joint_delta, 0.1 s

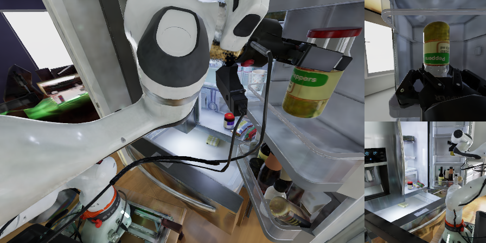R joints 13 -61 -56 -119 -101 137 55, 200 -610 783, 33 -91 -26, 94 34 0, 70. Camera -153 -471 863, 75 34 -57, 35 -93 -9

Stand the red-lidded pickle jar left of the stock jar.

R507499505507505493492460
